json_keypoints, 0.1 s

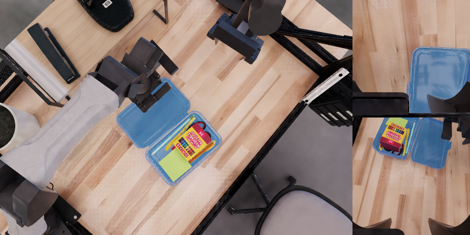R -83 -252 117, -6 53 -84, 99 11 -1, 74. L 41 6 55, 0 -21 -98, -99 13 -3, 74. Camera -113 19 723, 3 -5 -100, -76 -64 1
{"right": {"points": [-75.3, -316.0, 218.7, -129.8, -257.3, 117.7, -36.4, -246.9, 117.1]}, "left": {"points": [41.1, 30.6, 172.9, -5.2, 11.8, 54.1, 87.9, -0.4, 56.9]}}

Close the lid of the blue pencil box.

{"right": {"points": [-75.3, -315.9, 218.7, -129.8, -257.0, 117.8, -36.3, -246.6, 117.2]}, "left": {"points": [49.1, 32.7, 151.7, 0.9, 18.2, 33.1, 94.0, 5.2, 34.1]}}
